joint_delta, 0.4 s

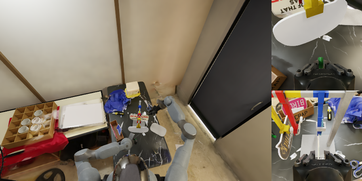R joints 14 60 -60 42 34 -6 -74, 652 -176 230, 5 57 -82, 100 -8 0, 26. L joints 34 -57 41 -110 -93 41 -60, 415 -23 89, 43 -27 -86, -50 -87 3, 15. Camera -47 -12 1398, 66 -1 -75, -1 -100 1

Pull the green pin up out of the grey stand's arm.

R500500500500500500500499 L464464560569461471482485
